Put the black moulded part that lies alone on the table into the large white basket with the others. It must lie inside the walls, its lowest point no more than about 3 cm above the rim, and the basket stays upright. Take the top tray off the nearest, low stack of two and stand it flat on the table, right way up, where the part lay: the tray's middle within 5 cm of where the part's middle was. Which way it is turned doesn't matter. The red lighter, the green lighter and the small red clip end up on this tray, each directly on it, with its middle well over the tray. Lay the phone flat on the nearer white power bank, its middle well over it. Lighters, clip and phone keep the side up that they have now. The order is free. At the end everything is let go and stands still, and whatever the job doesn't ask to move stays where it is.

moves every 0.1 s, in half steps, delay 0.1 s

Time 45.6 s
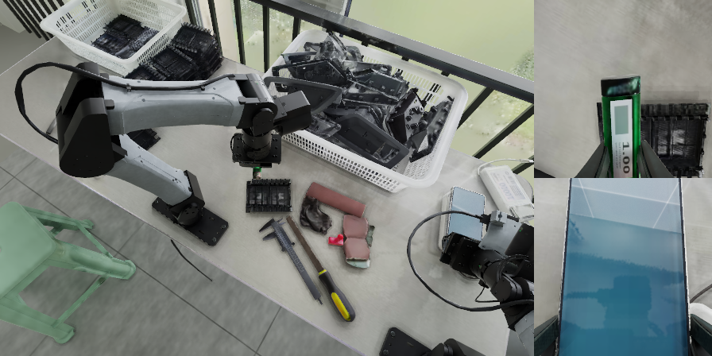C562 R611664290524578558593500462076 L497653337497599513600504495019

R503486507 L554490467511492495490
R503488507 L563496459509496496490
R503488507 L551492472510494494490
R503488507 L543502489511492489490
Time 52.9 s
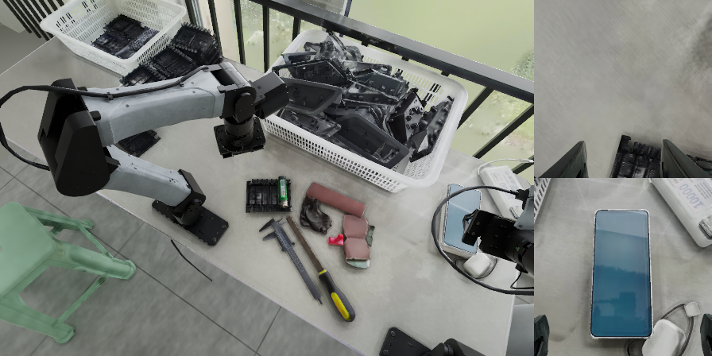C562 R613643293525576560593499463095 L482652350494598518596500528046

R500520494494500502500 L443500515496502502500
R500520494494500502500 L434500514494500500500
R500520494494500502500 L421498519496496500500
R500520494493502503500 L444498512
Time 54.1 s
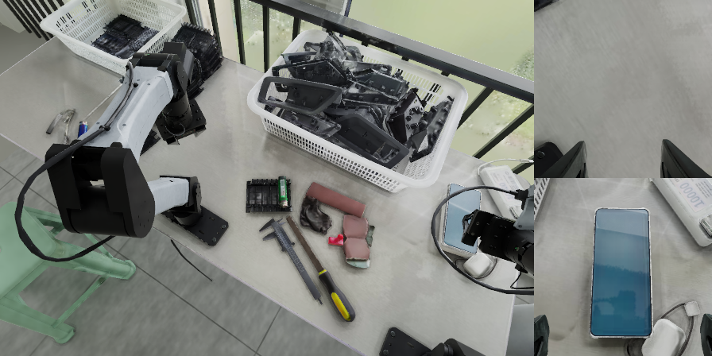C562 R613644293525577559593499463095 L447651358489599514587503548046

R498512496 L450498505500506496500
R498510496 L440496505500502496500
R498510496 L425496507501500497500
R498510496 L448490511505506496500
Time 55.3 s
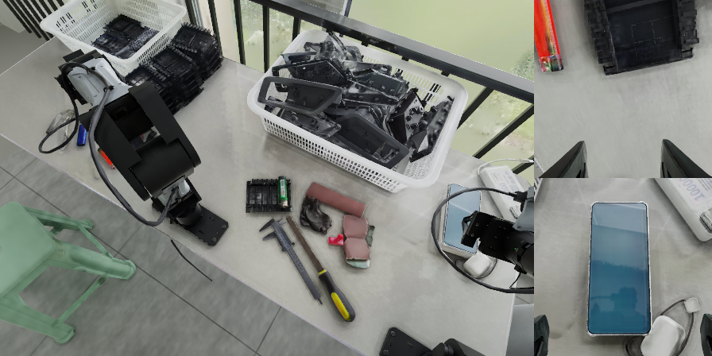C562 R614645292525578558592499462095 L415653355490599508578503563046

R497504499 L435488516510500503500
R497504499 L424492516510498503500
R497502499 L410496513510494503500
L434492514509498501500
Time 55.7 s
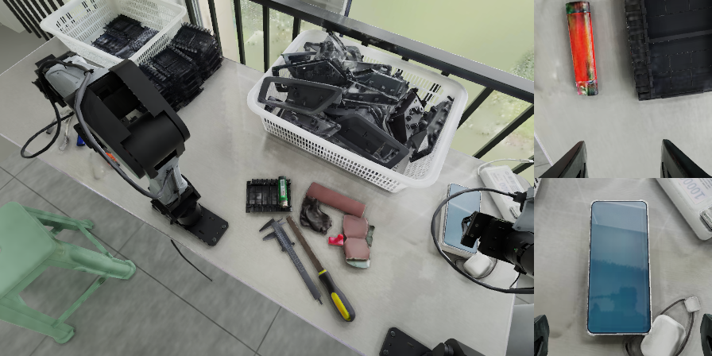C562 R614645292525578558592499462095 L404655355490599507574503567046

L445504514510498503500
R496502500 L449512517510498504500
L450520514510496503500
L459520510506496500500
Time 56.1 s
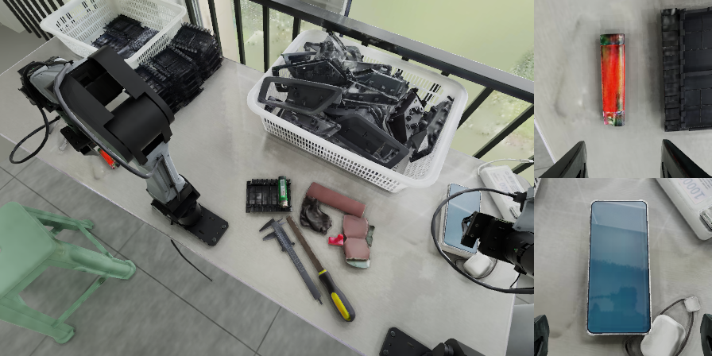C562 R614645292525578558592499462095 L396658356488599508572503569046

L471510510506498500500
L480510510506500500500
L483508511507500501500
L489512509506502500500
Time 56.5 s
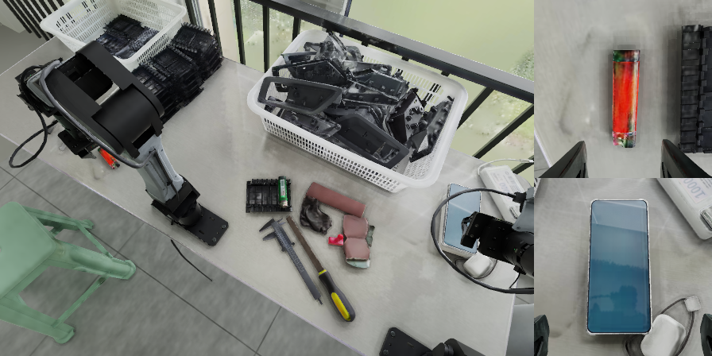C562 R613645292525578558592499462095 L393661357487599508571503571046

L493516505506502498500
L497520503
L501522502505502496500
L503524501505502496500
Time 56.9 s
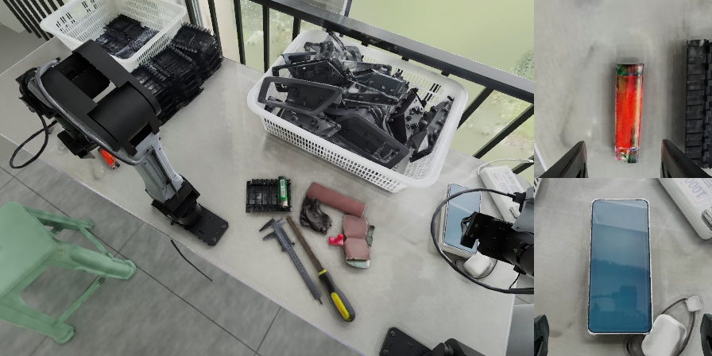C562 R613645292524578558593499462095 L391664357486599509571503571046

L503518501505502496500
L503512501504502494500
L501506502505502496500
L501504502
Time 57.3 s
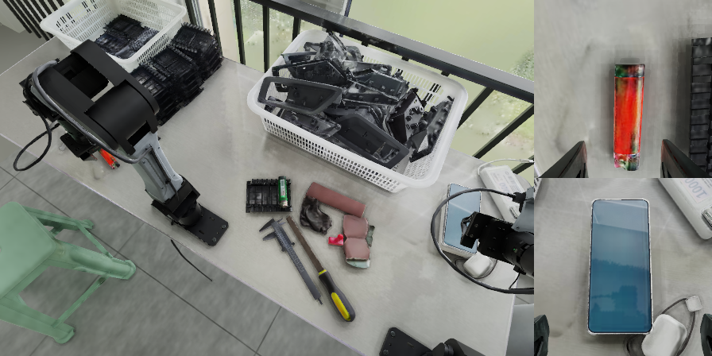C562 R613645292524578558593499462095 L392665357487599509571503571046

hold
hold
hold
hold
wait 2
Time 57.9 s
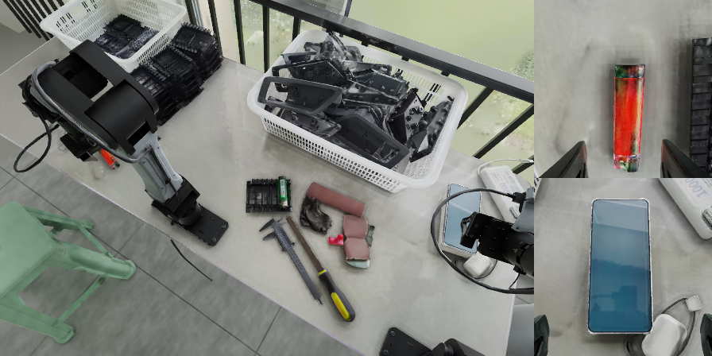C562 R613645292524578558593499462095 L391666357487599510571502571046

hold
hold
hold
hold
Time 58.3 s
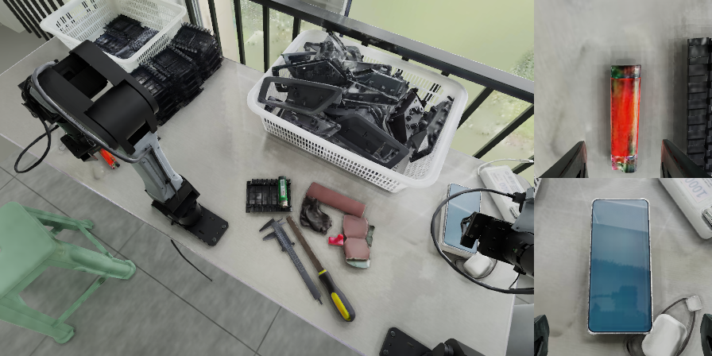C562 R613645292524578558593499462095 L392666358488599511571500570046

L498520501497502499500
L498538505497504499500
L499548503
L503546501
L503526501
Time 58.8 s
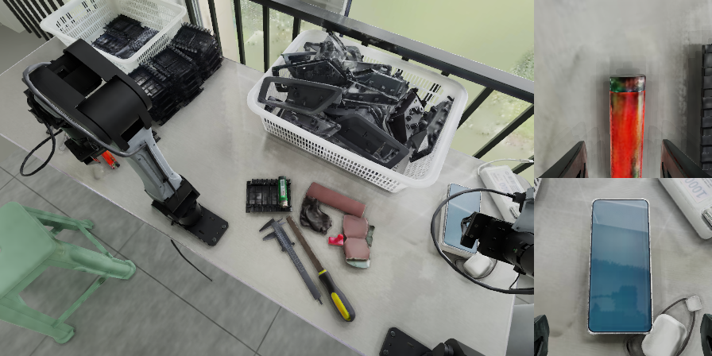C562 R613645292524578558593499462095 L391672358488599511572501569046

L503512501
hold
hold
L501500502500502500460
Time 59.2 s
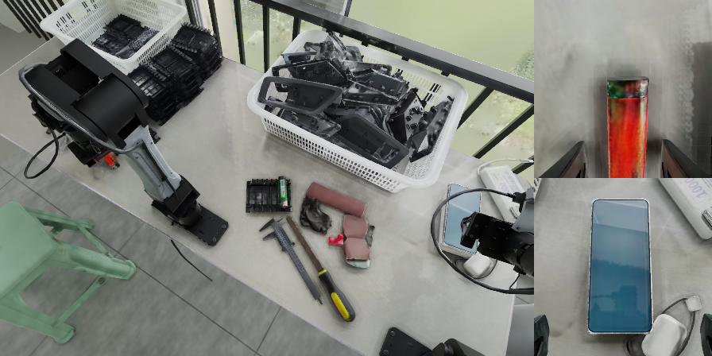C562 R613645292524578558593499462095 L391674358489599511572500569046

L501500502500502500460
L501500502500502500478
L501500502500500500482
L501500502500500500482
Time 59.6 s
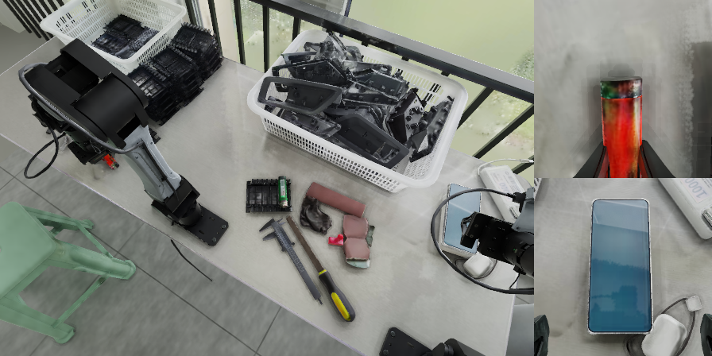C562 R613645292524578558593499462095 L391674358489599511573500569020

L501500502500500500482
L499480503
L496458506
L519432509501508502490
L535408518505514507490
L547410526508518514490
L554424527511518515490
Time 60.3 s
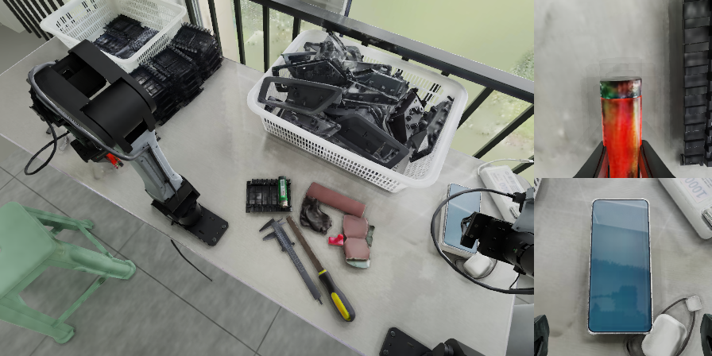C562 R613645292524578558593499462095 L399666357494599509576499565020

L566446518506516510490
L554470504502508504490
L560482499501506502490
L568484498501506502490
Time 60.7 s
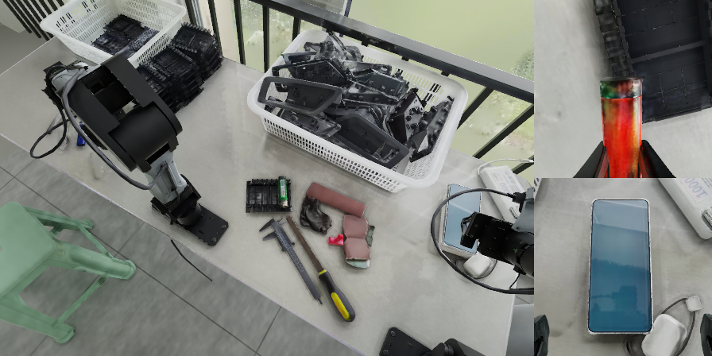C562 R613645292524578558593499462095 L408660360491599513582500557020

L584480498501508502490
L558482498
L555486497502502504490
L567490494499502503490
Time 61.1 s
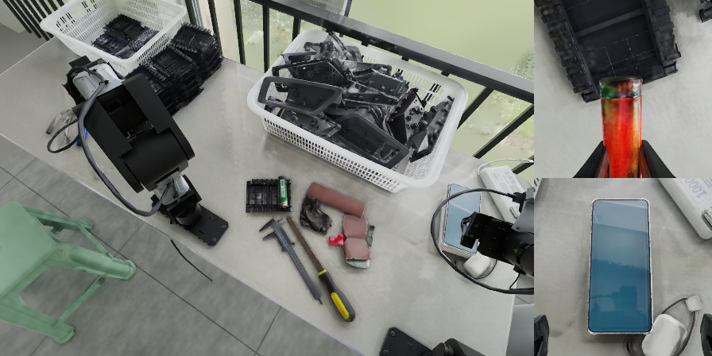C562 R613645292524578558593499462095 L420658361493599514587499550020

L581490493499506503490
L555490492
L553490493500498504490
L563492491500500504490
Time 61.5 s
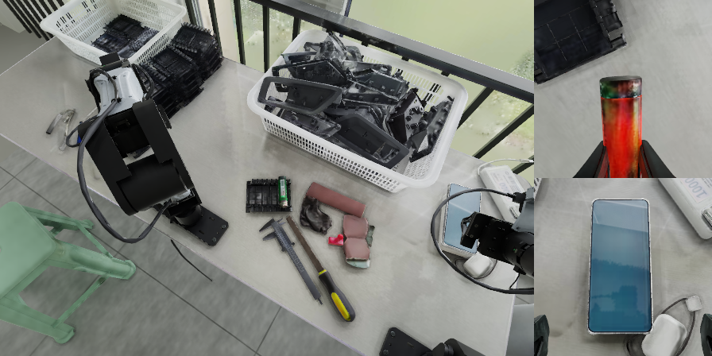C562 R613645292524578558593499462095 L431658360494599514590499544020

L578492490500504504490
L550492490
L548492491502494504490
L557492487500498504490
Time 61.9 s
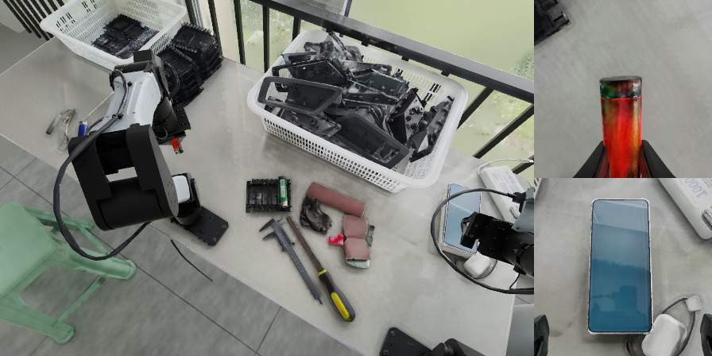C562 R613645292524578558593499462095 L443657360495599514593499536020

L574492485502502504490
L547492489502494506490
L547492487502492506490
L554490484502496506490
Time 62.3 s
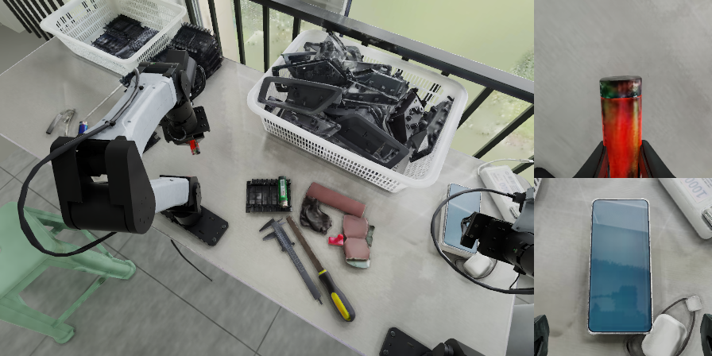C562 R613645292524578558593499462095 L455657359496599514596500529020

L569488483503500503490
L544488491503494503490
L544484491504492505490
L556480488506496504490
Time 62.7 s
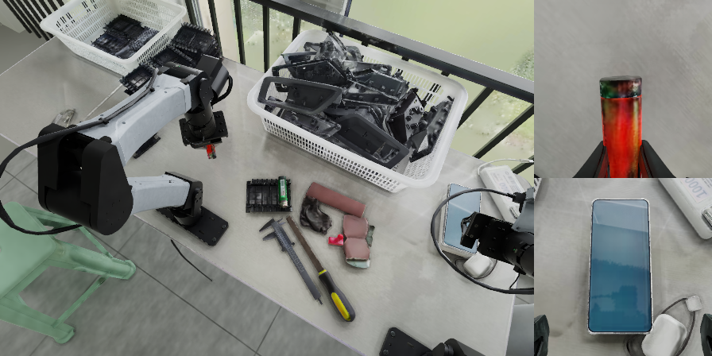C562 R613645292524578558593499462095 L466657355496599513597501523020

L572474486510500503490
L551472498511494500490
L546472490511492500490
L552470479509496501490
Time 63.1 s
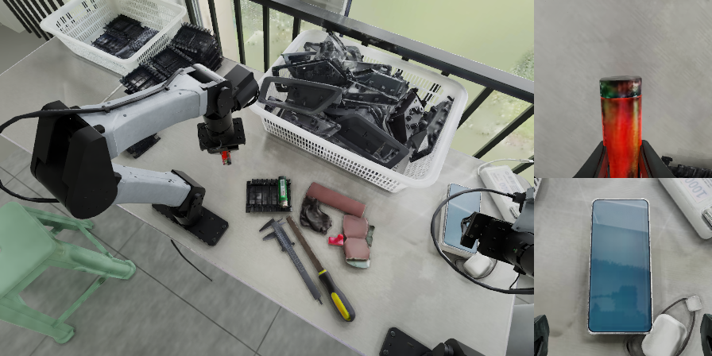C562 R613645292524578558593499462095 L476657351495599512599503516020

L564468467510502498490
L547470483512496497490
L542468476510494498490
L544466465510498498490
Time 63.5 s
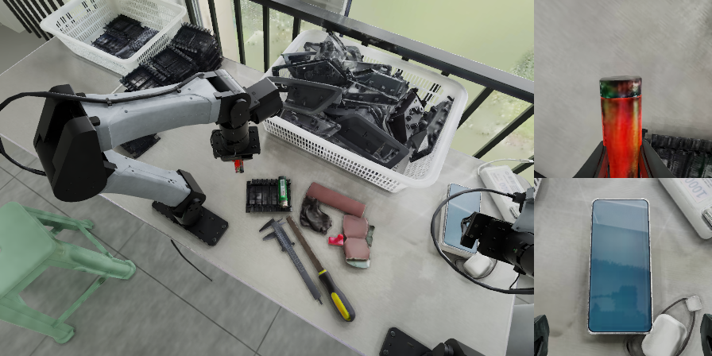C562 R613645292524578558593499462095 L484655344495599513599504510020

L554464452509502496490
L540470471511496495490
L529480464511496495490
L523488450509500496490
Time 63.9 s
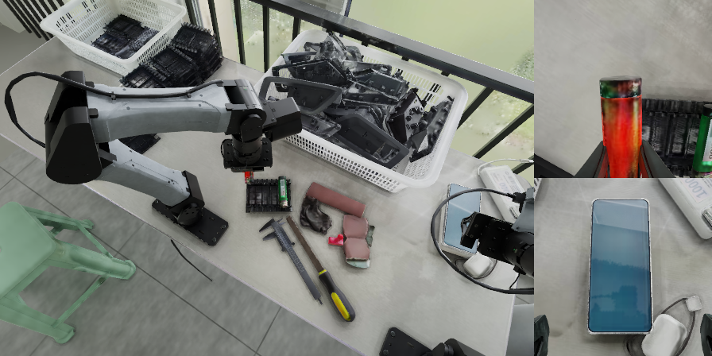C562 R613645292524578558593499462095 L491654335496599514600504503020

L521492440508502494490
L515512463507498497490
L508528488507494497490
L500538500507496501490
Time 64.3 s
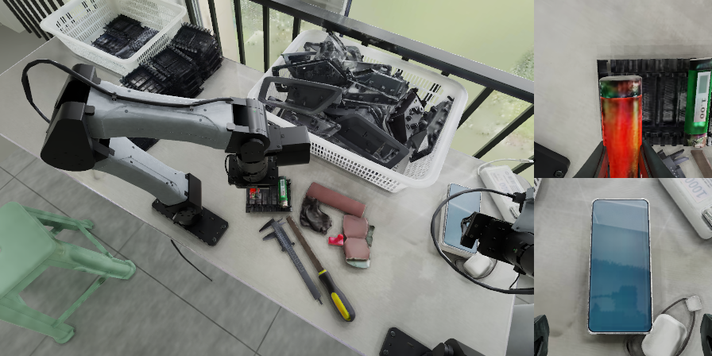C562 R613645292524578558593499462095 L494656327498599515600502498020

L499534503507498501490
L498518505507498501490
L498514505507498501490
L499512507506498500490
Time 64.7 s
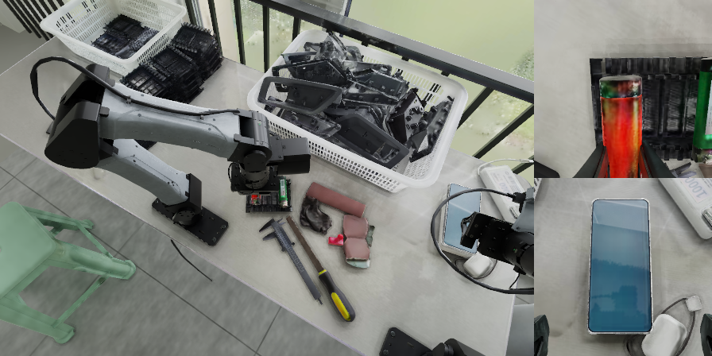C562 R613645292524578558593499462095 L494661326498599515600502498020

L499516507507498501490
L499514507507498501490
L499514507507498501490
L499514507506498500490
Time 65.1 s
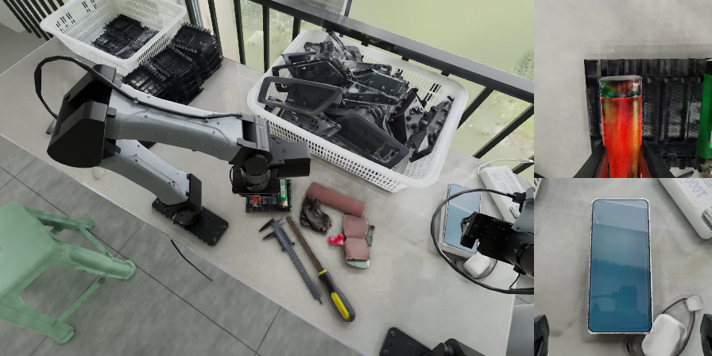C562 R613645292524578558593499462095 L495664326498599515600502498020

L497512508507498501490
L497506508507498501490
L497500508507498501490
L499498507506498500490
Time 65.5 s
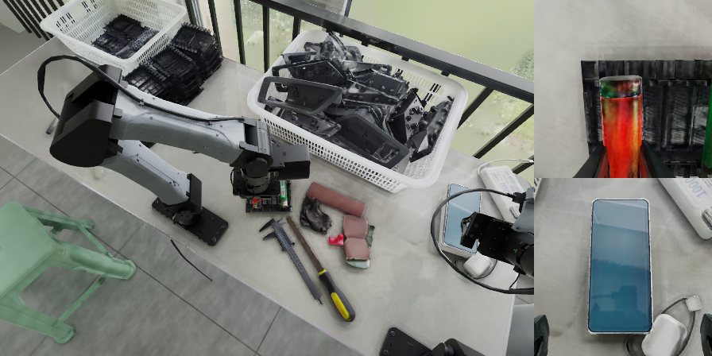C562 R613645292524578558593499462095 L494666326498599515600503498020

L499498507506498500490
L499498507506498500490
L499498507506498500490
L497498508506498500490
L499496507506498500490
L500496504
L502496504
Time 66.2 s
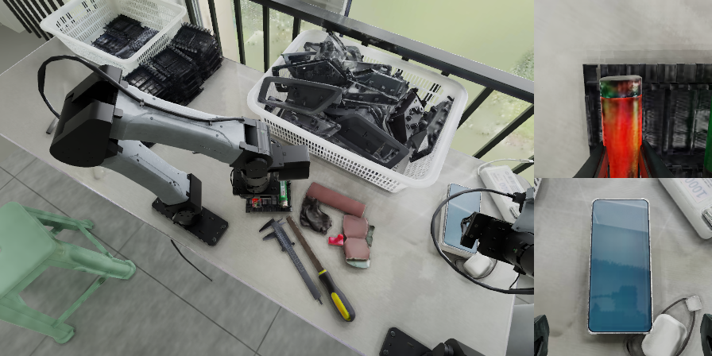C562 R613645292524578558593499462095 L494666327497599516600503498020

L501496502
hold
hold
L501496502
L501496502
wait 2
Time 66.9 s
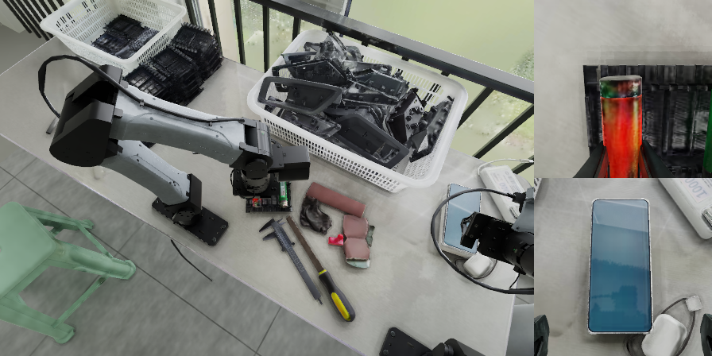C562 R613645292524578558593499462095 L494666327497598517600503499020

hold
hold
L505512502
L507524501
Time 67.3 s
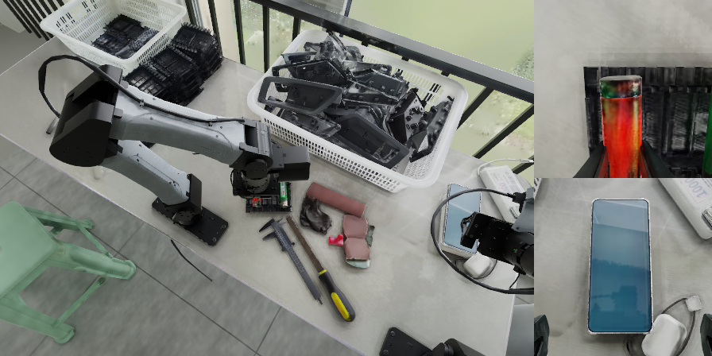C562 R613645292524578558593499462095 L494666327498598518600502499020

L503524501
L492520501
L494510500501500502527
L494508500501500502527
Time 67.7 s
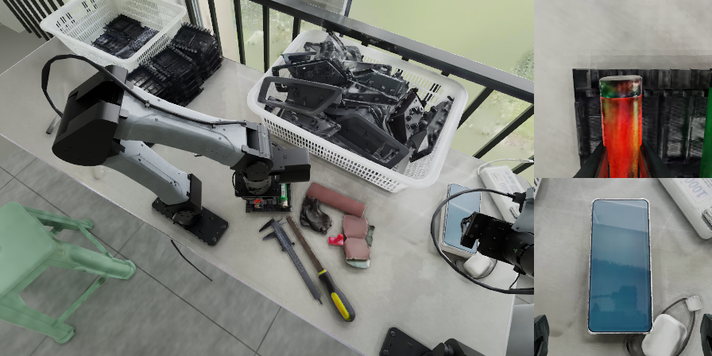C562 R613645292524578558593499462095 L495668327499598518600501499025

L496508500501500502520
L496506500
L496506500
L496506500
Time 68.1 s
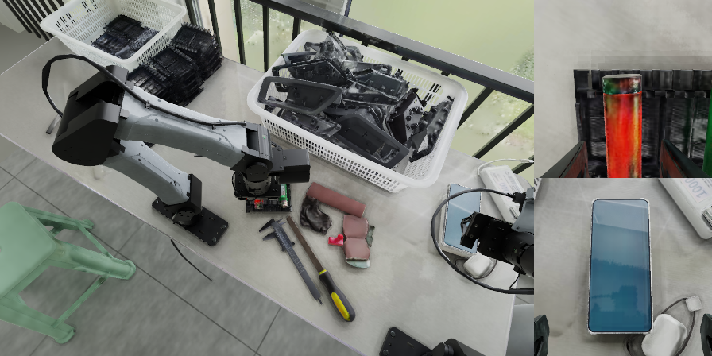C562 R613645292524578558593499462095 L495668327499598518600502499045

L501482502498502501500
L505460502498506501500
L524440496497522499500
L549426493497538493500
L560432482495550493500
L560442473494556496500
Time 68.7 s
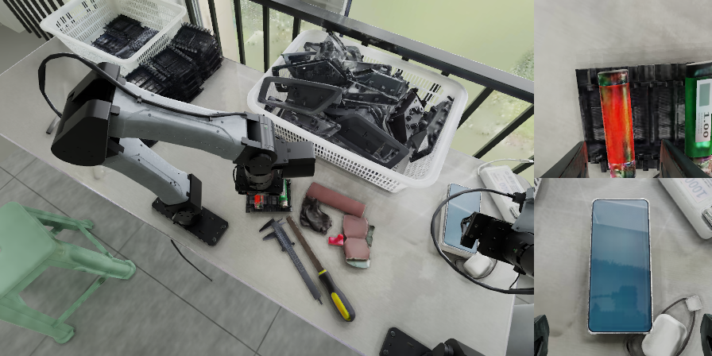C562 R613645292524578558593499462095 L498659327500598518599502487045

L563456463493558499500
L563466459494558502500
L564470456494560502500
L566472456494560502500
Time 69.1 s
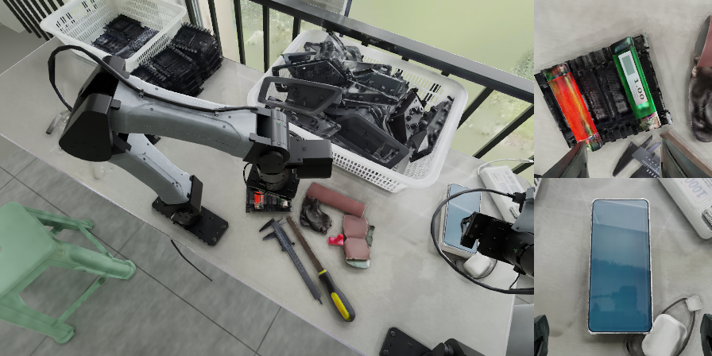C562 R613645292524578558593499462095 L506654322505598517593502463045

L565476454493560503500
L565478452493558503500
L564480450493560503500
L566482449493560503500
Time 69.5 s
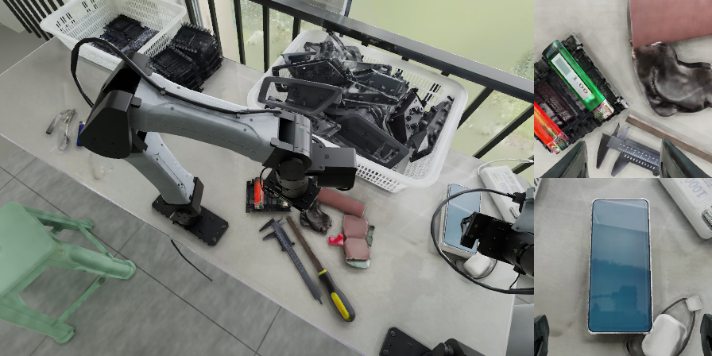C562 R613645292524578558593499462095 L517651315508599513577502436045

L566486449494560502500
L566488449494560502500
L564492450494560502500
L566496451493560503500
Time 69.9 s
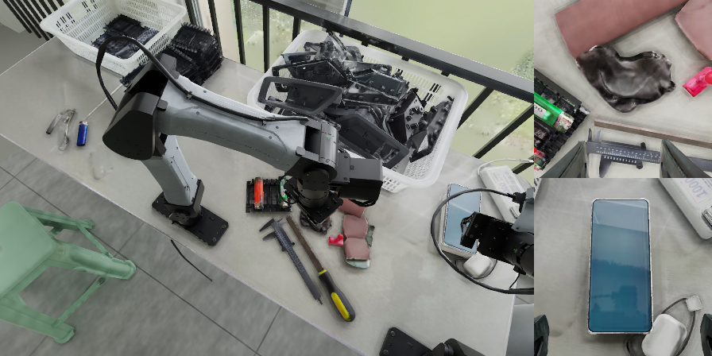C562 R613645292524578558593499462095 L526650309509599510556503418045

L566506451493562503500
L566512451494562502500
L547508461494546500500
L539516469494542500500
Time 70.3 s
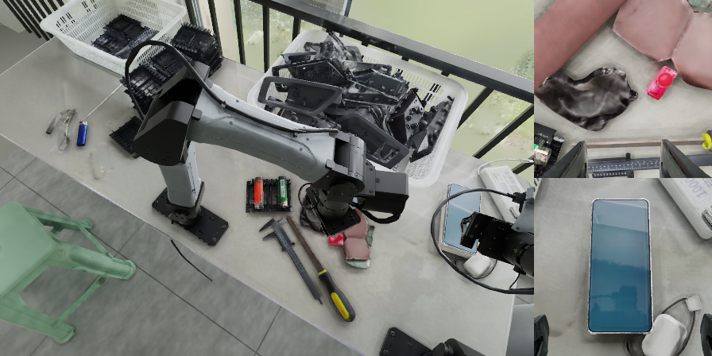C562 R613645292524578558593499462095 L533653304507600507533504406045

L535522475493540499500
L536526477493540499500
L525518481494530500500
L517518484496522500500
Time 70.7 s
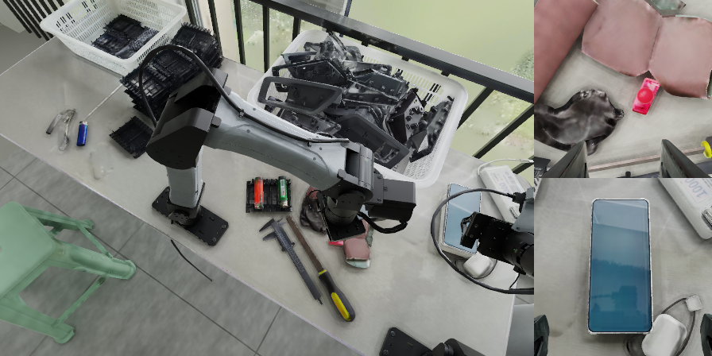C562 R613645292524578558593499462095 L537657302508600505518504402045

L514518488496514500500
L511522489496510500500
L504528490495508504500
L501530491496506506500
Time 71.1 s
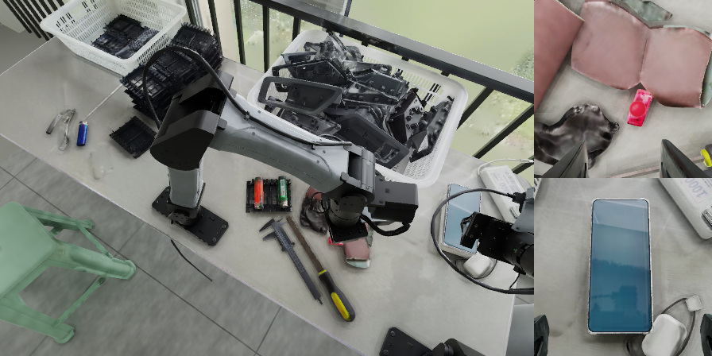C562 R613645292524578558593499462095 L539658302511599505515503401045

L497534493496506506500
L498532490495506504500
L496528491496506506500
L496522491496506506500
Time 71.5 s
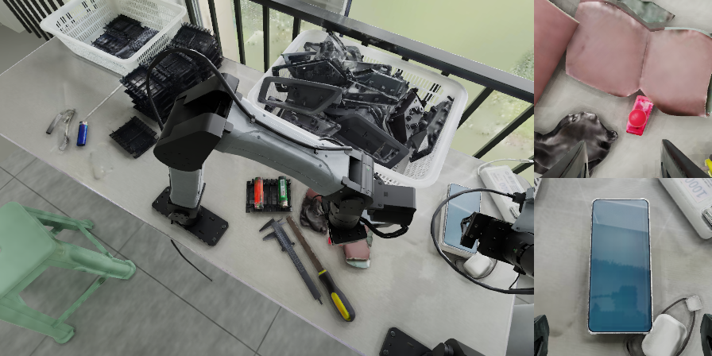C562 R613645292524578558593499462095 L540661302511599505514503401045

L496518491496506506500
L497514493495506504500
L497514493495506504500
L496514491495506504500
L497514493495504504500
L497514493495504504500
L497514493495504504500
L497514493495504504500
L497514493495506504500
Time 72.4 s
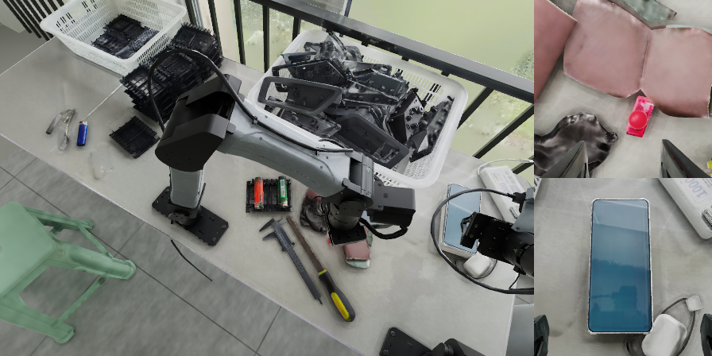C562 R613645292524578558593499462095 L540662302510599505514503401045

L497512493495504504500
L498508494
L499504498
L499504498
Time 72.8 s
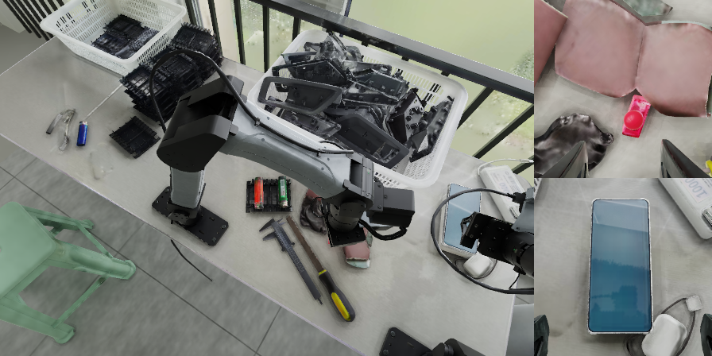C562 R613645292524578558593499462095 L539663301509600503513502401045

L499504498
L499504498
L499504498
L500504500
L500504500
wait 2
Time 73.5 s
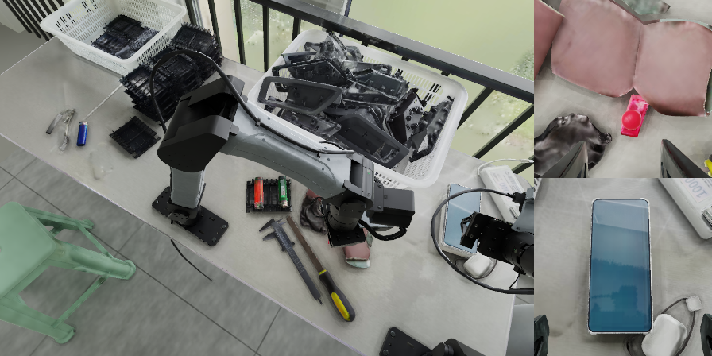C562 R613645292524578558593499462095 L539663300509600502512501401045

hold
L502518495500510500500
L504534490502520499500
L503544490501518502500
L499544492502514504500
L498526494501508502500
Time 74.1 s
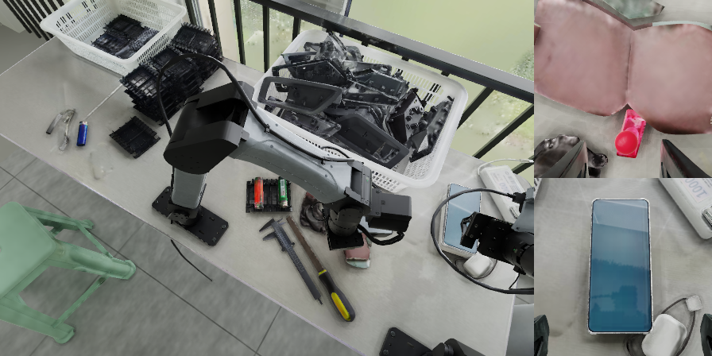C562 R613645292524578558593499462095 L540669300509600502505501400045

L498510494
L500500496
L500498496
L500498496500502500460
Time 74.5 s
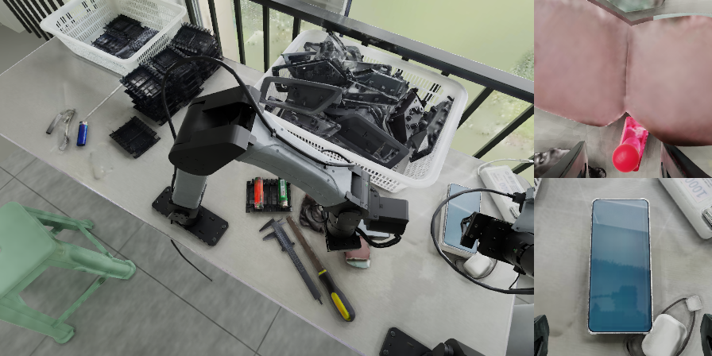C562 R613645292524578558593499462095 L540671300509600502504501400045

L500498496500500500460
L500498496500500500479
L501498497500500500490
L501498497502500499490
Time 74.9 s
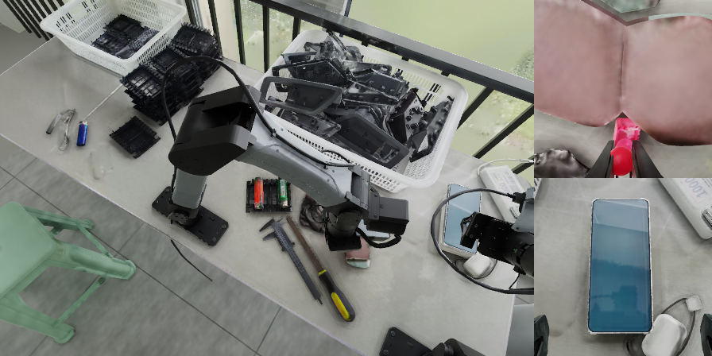C562 R613645292524578558593499462095 L540671299509600501503501400011

L499498498502500499490
L488480498
L477464497
L466448497500486500490
L465434499500472496490
L469428504501458491490
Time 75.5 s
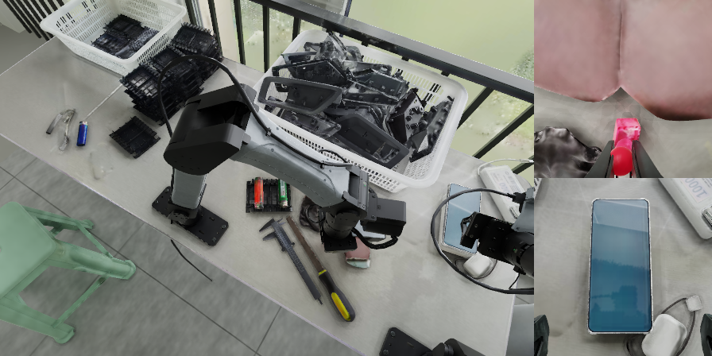C562 R613645292524578558593499462095 L536667299506600501506501400011

L466432512501450491490
L462440522501444493490
L461446527503442492490
L460450534503440492490
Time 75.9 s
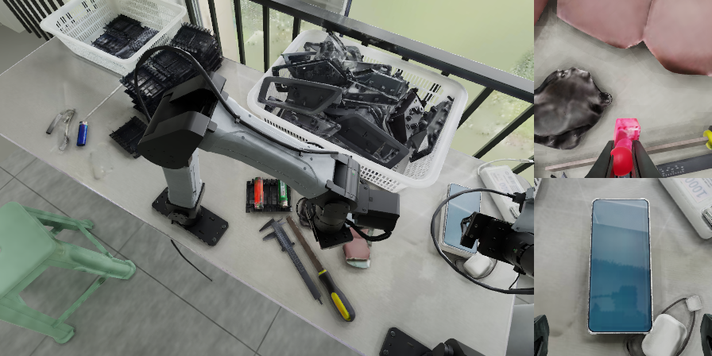C562 R613645292524578558593499462095 L530660300506600503529501404011

L460454538504438494490
L459456543504438494490
L459460547504438494490
L458462550503438492490
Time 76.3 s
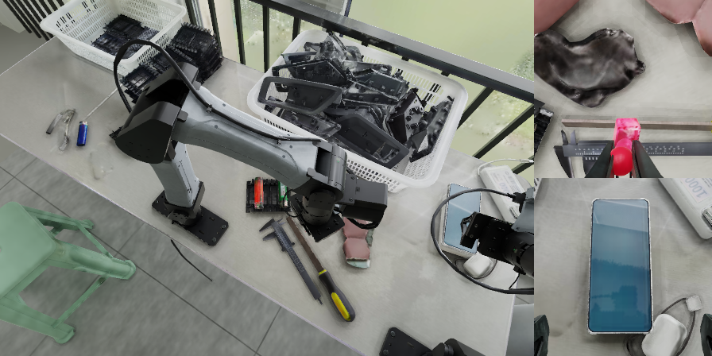C562 R613645292524578558593499462095 L524656303504600505550502413011

L459464552505438491490
L459466552506438493490
L459470552504438494490
L457472554504438494490
